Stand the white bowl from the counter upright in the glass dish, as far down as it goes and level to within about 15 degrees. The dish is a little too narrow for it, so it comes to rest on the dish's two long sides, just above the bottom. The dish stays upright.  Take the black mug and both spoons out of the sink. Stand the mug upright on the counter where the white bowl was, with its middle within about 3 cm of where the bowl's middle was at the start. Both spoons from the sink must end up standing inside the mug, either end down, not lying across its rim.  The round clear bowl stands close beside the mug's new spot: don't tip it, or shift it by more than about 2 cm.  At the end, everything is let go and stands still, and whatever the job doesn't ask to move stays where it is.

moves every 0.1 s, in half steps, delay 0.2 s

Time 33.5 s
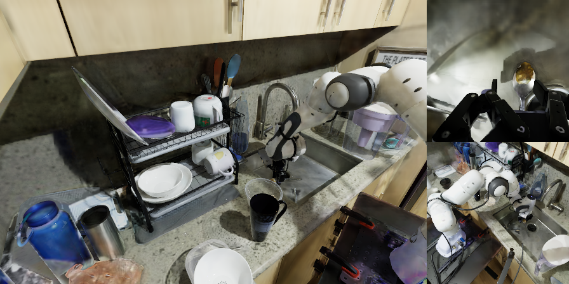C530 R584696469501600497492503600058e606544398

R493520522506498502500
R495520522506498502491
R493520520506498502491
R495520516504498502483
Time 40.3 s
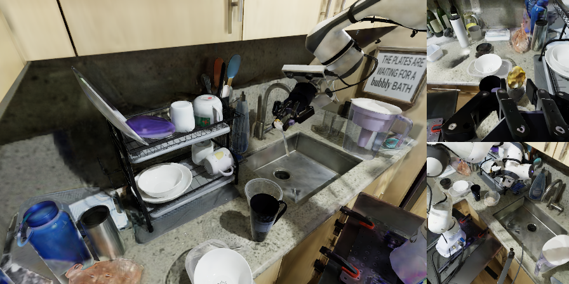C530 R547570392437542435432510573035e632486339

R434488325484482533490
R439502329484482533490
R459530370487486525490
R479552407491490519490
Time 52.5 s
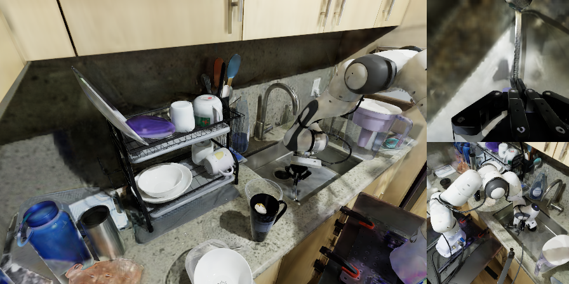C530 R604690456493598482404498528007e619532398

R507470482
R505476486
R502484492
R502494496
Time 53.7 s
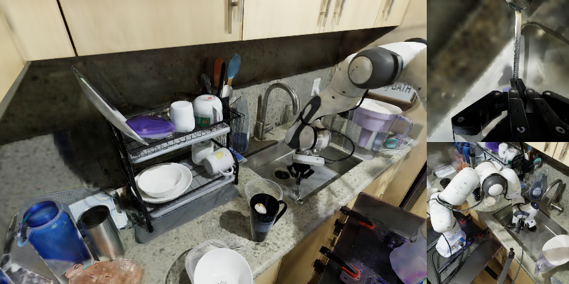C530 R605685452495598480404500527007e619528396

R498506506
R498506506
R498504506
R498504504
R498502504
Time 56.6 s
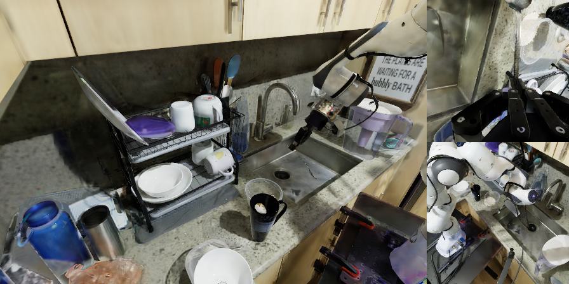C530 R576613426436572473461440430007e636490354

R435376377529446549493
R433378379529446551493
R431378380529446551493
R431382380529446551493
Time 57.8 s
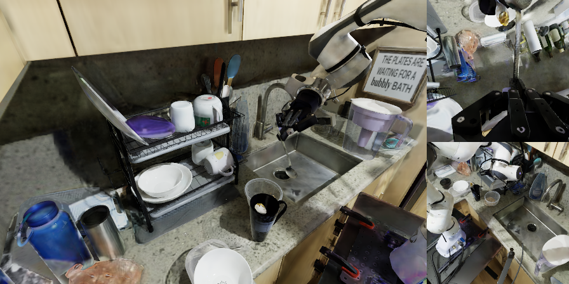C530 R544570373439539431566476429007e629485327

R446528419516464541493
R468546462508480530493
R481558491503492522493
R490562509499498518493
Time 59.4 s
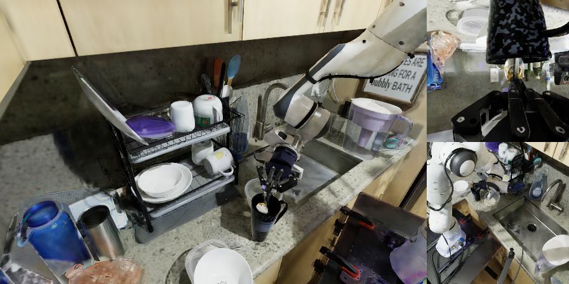C530 R536613358447533422582497443007e623494361

R494500506506498506493
R494498506506498506493
R496498506506498506493
R496498504504498504493
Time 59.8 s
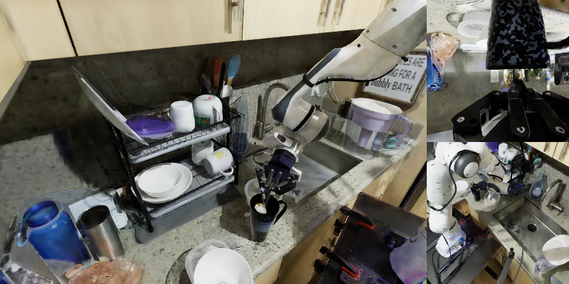C530 R535614359447533422583498444007e623495363

hold
hold
hold
hold
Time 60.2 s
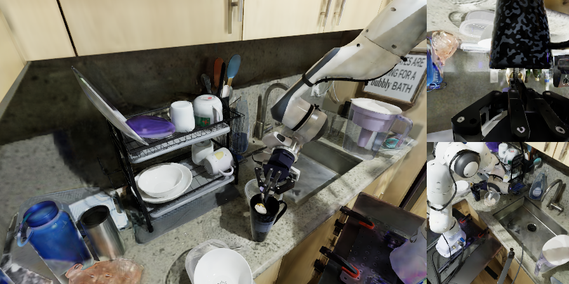C530 R535614359447533422583500444007e623495363

hold
R502498500500500500518
R502496500500500500518
R502496500500500500518
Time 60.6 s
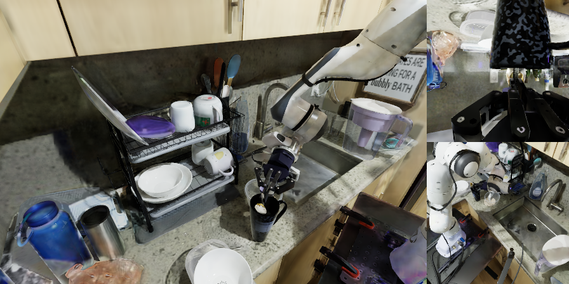C530 R535614359447533422583500444007e623495363

R502496498500500500508
R502496498
R502496498
R511486511
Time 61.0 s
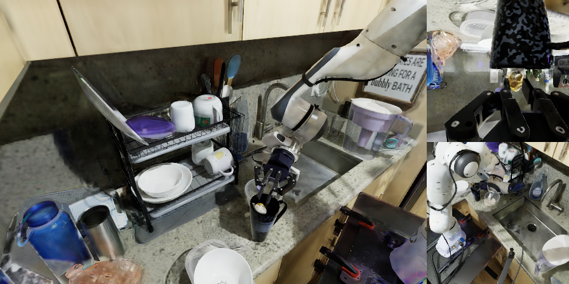C530 R535614359447533422583500444025e623495363

R519478525
R535460548500500500505
R548444566498500500506
R564426579496502500523
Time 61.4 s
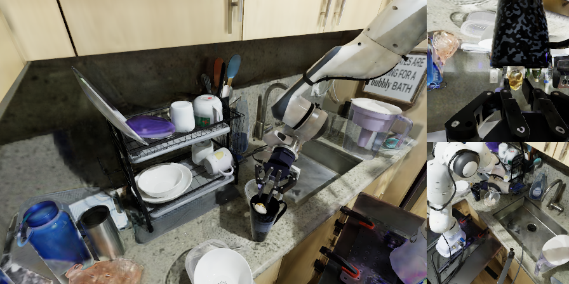C530 R536612362448534422583501445026e624494362

R575414584496502498519
R578414570496502498540
R575416554496502496532
R560434531498500496536
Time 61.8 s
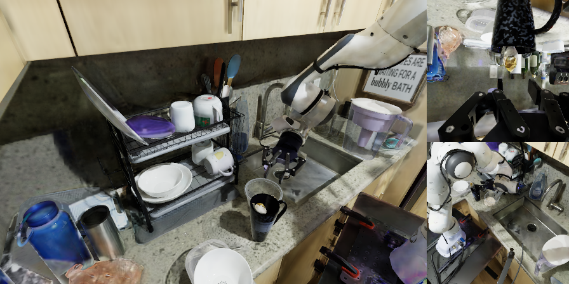C530 R547601374447533422583503444052e628492358

R545448516498500496526
R526470505498500496516
R514484499496500496506
R508494498496500496500
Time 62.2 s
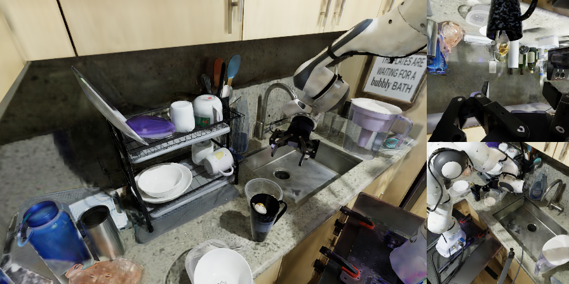C530 R554593379447534422583503444089e630490353

R506498498494500496500
R506498498494500496500
R504498498494500498500
R504498500
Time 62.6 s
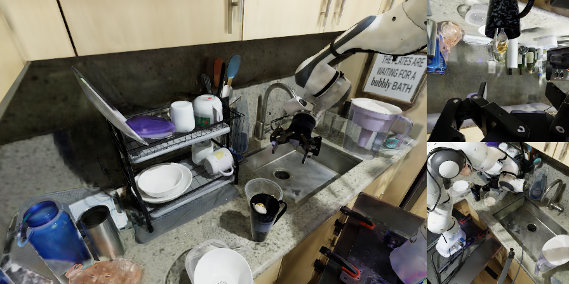C530 R555592379447534422583502445088e630489352

hold
hold
hold
R496502498
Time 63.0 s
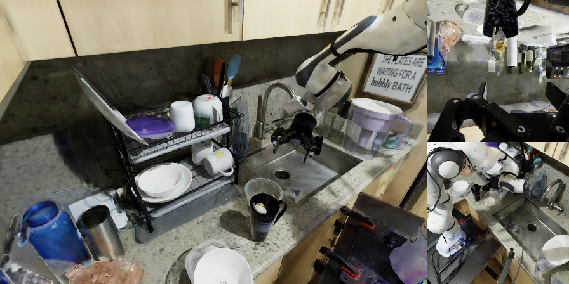C530 R556591379447533422583501444088e631489352

R496502498
hold
hold
hold
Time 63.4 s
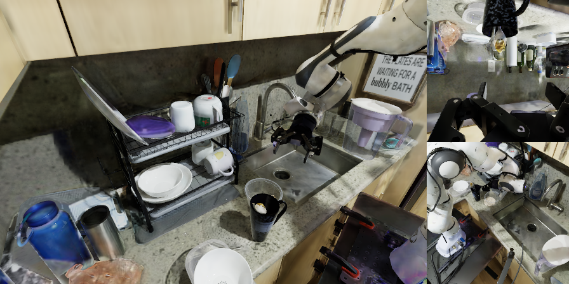C530 R555592378448533421583500445088e631489353

R498500504
R498500504
hold
hold
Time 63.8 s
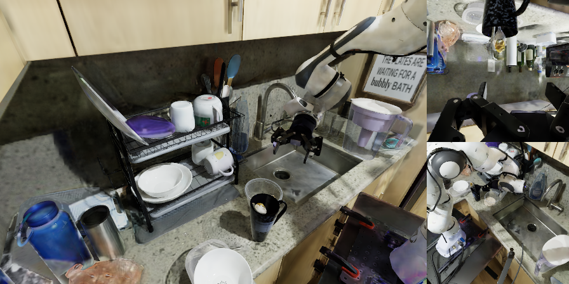C530 R555592378447533421583500445088e631489353

hold
hold
hold
hold
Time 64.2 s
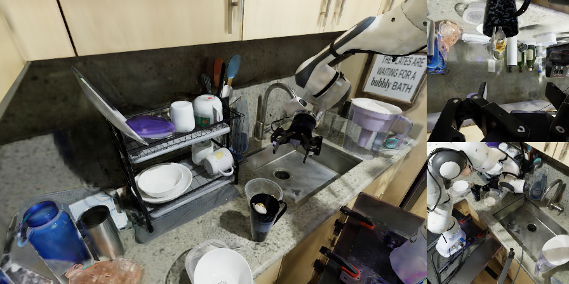C530 R555592379447533421583500444088e631490353

hold
hold
hold
hold
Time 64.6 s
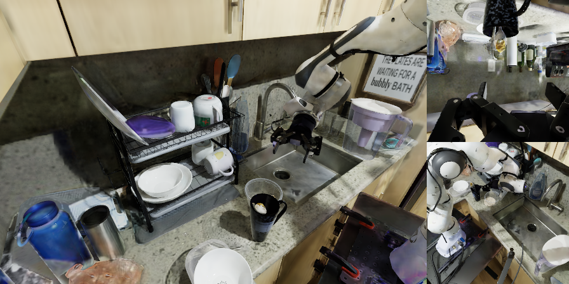C530 R555592379447533421583500444088e631490353

done
